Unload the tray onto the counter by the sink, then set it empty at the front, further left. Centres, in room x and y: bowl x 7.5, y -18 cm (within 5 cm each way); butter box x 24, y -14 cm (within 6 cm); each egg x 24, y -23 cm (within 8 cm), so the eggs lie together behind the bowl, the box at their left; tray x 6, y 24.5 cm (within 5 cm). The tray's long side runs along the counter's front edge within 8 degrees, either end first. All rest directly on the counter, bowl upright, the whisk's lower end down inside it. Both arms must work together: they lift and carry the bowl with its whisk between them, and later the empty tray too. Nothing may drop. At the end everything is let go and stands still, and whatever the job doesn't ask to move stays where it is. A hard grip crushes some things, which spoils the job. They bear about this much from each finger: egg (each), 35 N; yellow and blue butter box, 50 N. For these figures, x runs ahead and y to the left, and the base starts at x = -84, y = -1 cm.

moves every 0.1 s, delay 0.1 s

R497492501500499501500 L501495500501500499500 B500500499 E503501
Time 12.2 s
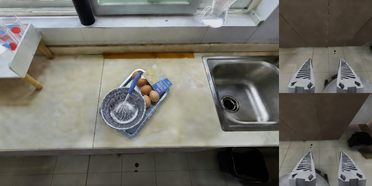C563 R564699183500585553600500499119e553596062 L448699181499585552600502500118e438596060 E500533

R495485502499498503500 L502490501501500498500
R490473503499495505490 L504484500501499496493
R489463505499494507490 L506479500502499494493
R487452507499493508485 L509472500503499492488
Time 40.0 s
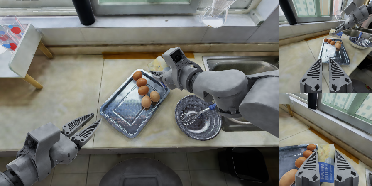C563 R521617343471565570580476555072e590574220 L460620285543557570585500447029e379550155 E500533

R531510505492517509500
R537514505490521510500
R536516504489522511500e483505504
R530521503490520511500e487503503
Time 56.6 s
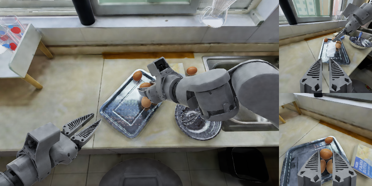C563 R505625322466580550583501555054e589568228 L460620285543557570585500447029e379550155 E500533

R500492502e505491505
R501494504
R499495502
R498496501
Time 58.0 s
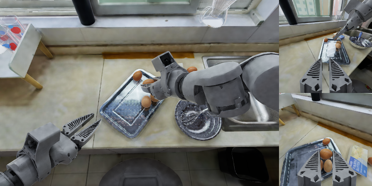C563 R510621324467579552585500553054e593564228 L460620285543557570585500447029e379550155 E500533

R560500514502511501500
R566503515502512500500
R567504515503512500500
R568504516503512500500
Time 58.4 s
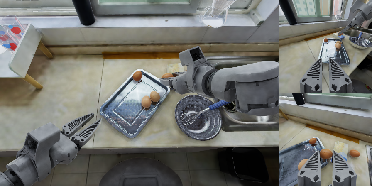C563 R531619331473577558591501540054e603562221 L460620285543557570585500447029e379550155 E500533

R568506515502512500500
R569507516502513500500
R557517513502511500500
R545527510502509500500
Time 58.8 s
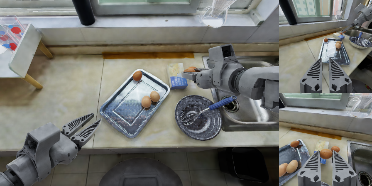C563 R556621338482574565597501525054e610561214 L460620285543557570585500447029e379550155 E500533

R526534504501505500500e497515487
R514537500e493517490
R503532496
R501524497
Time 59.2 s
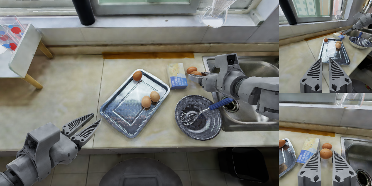C563 R565631341486573567598501519054e610564210 L460620285543557570585500447029e379550155 E500533

R501514498
R501507498
R501504499
R501504499
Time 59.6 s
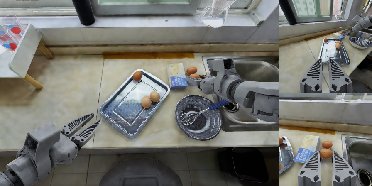C563 R565635340486573567598501519054e609566209 L460620285543557570585500447029e379550155 E500533

R502504499
R502504499
R501503499
hold
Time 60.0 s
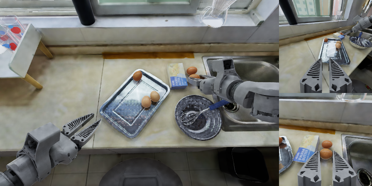C563 R565635340486573567598501519054e609566209 L460620285543557570585500447029e379550155 E500533

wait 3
R500501499500501500514
R500501499500501500509
R499500499500500500505
R498498501
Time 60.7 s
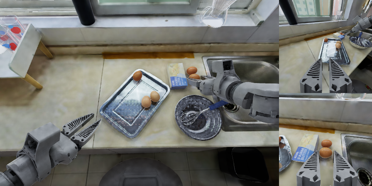C563 R566636340487573567598500519063e609566209 L460620285543557570585500447029e379550155 E500533

R499498501
hold
R500490501
R500481501
R496467501
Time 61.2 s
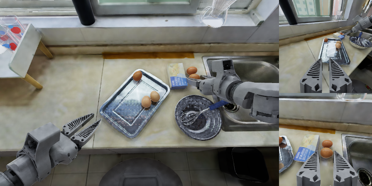C563 R565635340487573567598501519063e609566209 L460620285543557570585500447029e379550155 E500533

R491458500
R470466500501496500500
R452478499501493500500
R439491496501493500500
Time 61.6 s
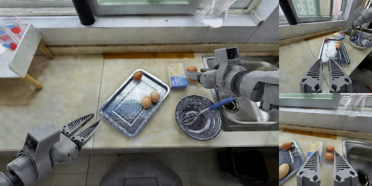C563 R558622340485573567598501521063e608564213 L460620285543557570585500447029e379550155 E500533

R436496496501493500500e471519515
R434499496501493501500e467520514
R435500496501494501500
R435501495501494500500
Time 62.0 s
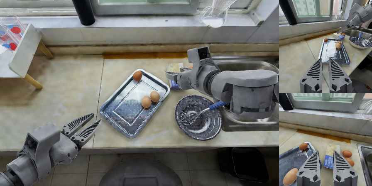C563 R533621337479572566595501530063e598570218 L460620285543557570585500447029e379550155 E500533

R436498497501494500500
R443497499501494500500
R449497499501495500500
R464498500501496500500e474507506
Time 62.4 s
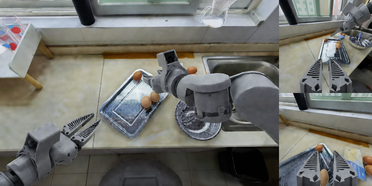C563 R509621335473571565593501537063e586574223 L460620285543557570585500447029e379550155 E500533

R475498500e480507503
R488501499
R497502500
R502503500
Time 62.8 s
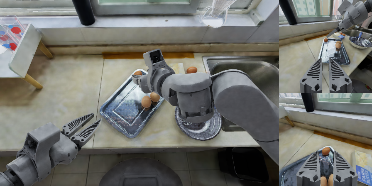C563 R500620335471571564592502540063e579575225 L460620285543557570585500447029e379550155 E500533

R502502500
R502502500
R502502500
R502502500
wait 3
R499507504
R497514508
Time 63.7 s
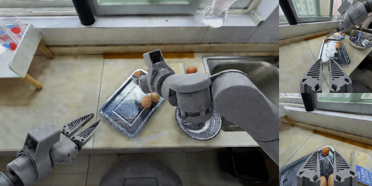C563 R501621335471571564592501540063e579575225 L460620285543557570585500447029e379550155 E500533

R493517512
R493517516
R493516515
R494514514
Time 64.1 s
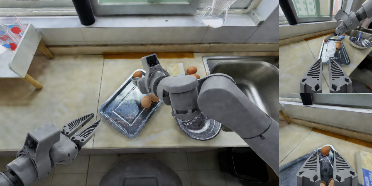C563 R499630339472572564592500540063e576576225 L460620285543557570585500447029e379550155 E500533

R494511512
R494509511
R496503507501500501495
R497498504501500501495
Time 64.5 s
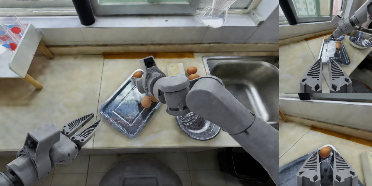C563 R498636342472571564592500540062e574576226 L460620285543557570585500447029e379550155 E500533

R498496503501500501494
R498497502501500501494
R499497502501500501494
R499497501500500500494
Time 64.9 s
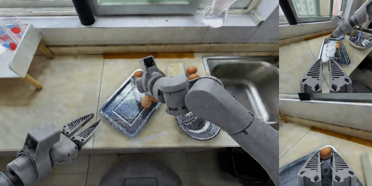C563 R497635343471571564592501540052e574576226 L460620285543557570585500447029e379550155 E500533

R499499500500500500494
R499499500500500500494
R499499500500500500495
R499499500500500500495
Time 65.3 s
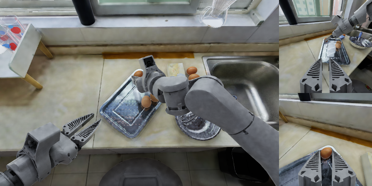C563 R497635343471571565592500540049e573576226 L460620285543557570585500447029e379550155 E500533

R500492500500500500507
R500485500
R502473501
R503466502
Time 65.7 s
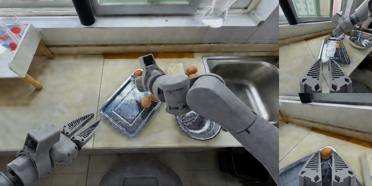C563 R497633342471571564592500540048e574575227 L460620285543557570585500447029e379550155 E500533

R502470502e496497505
R502478502e495499503
R499492498
R500498498
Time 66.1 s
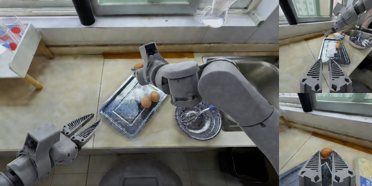C563 R498621343472571565592500540048e573573229 L460620285543557570585500447029e379550155 E500533

hold
hold
hold
hold
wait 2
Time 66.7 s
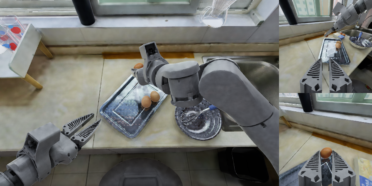C563 R498621343472571565592500540048e573573229 L460620285543557570585500447029e379550155 E500533

hold
R508500498
R516499496499501500500
R533500492498503500500
R544500489498504499500
R556503486497505498500
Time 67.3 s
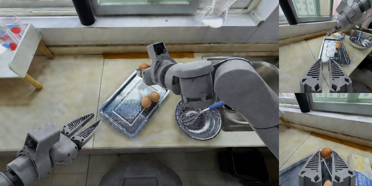C563 R506620341472571564593502538048e578574227 L460620285543557570585500447029e379550155 E500533

R560504484496505498500
R563504484497506498500
R563504484497506498500
R563506483496506498500
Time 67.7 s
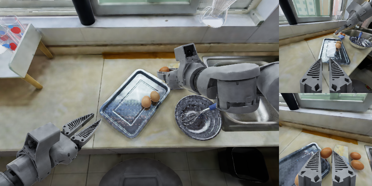C563 R529619336478574563595502531048e590573221 L460620285543557570585500447029e379550155 E500533

R563505483496505498500
R562507483496506498500
R561509483496506498500
R548519486496505498500e527487479
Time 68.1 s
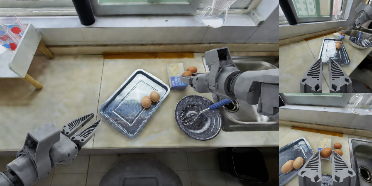C563 R550620331483577561597502524048e601570214 L460620285543557570585500447029e379550155 E500533

R537528488497503498500e521491481
R523530494
R514530498
R504525499
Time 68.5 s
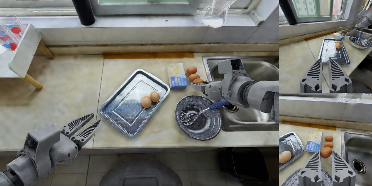C563 R565629327487580559598501520048e609568207 L460620285543557570585500447029e379550155 E500533

R502519500
R501510501
R501504500
R501502501
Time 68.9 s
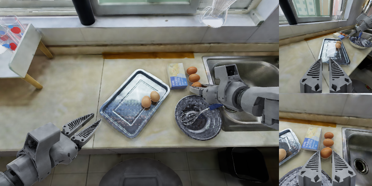C563 R565635327488580559598501519048e608569206 L460620285543557570585500447029e379550155 E500533

R502502501
R502501501
R502501501
R502501500
R501501500
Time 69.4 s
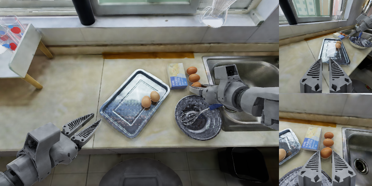C563 R565635327488580559598501519048e608569206 L460620285543557570585500447029e379550155 E500533

hold
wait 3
R500500500500501500514
R500500500500501500510
R498500500500500501505
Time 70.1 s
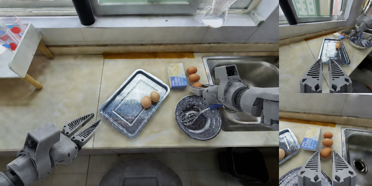C563 R566636327489580559598500519055e608569206 L460620285543557570585500447029e379550155 E500533

hold
hold
hold
R501490500
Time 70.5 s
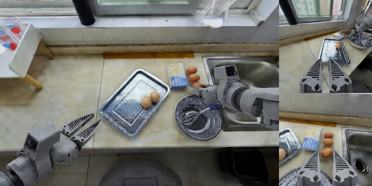C563 R565636327488580559598501519058e608569206 L460620285543557570585500447029e379550155 E500533

R501480500
R493466499500496499500
R485458498500492499500
R480467497501482500500
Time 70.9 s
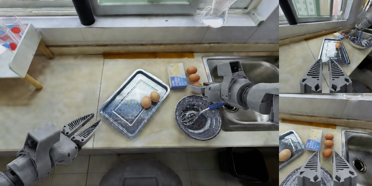C563 R563628326486580558598501522058e610567207 L460620285543557570585500447029e379550155 E500533

R478481497501475500500
R477493492500472498500
R473492493501472499500e512475508
R470491494502472500500e508478510
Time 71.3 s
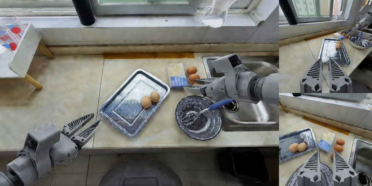C563 R552623322467581549584502554058e613559211 L460620285543557570585500447029e379550155 E500533

R470488497503472500500
R468490497502472500505
R467490497502472500505
R464489497502472500505
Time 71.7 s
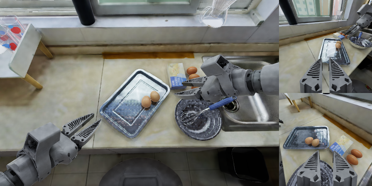C563 R540623317450580532556502583060e614554216 L460620285543557570585500447029e379550155 E500533

R464490496502471500500
R463491496502471501500
R463491496502471501500
R465493496501473500500
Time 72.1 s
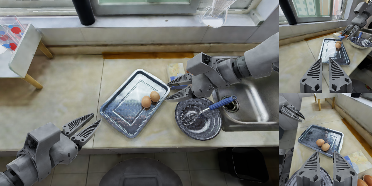C563 R526622312441580510519502598063e606553225 L460620285543557570585500447029e379550155 E500533

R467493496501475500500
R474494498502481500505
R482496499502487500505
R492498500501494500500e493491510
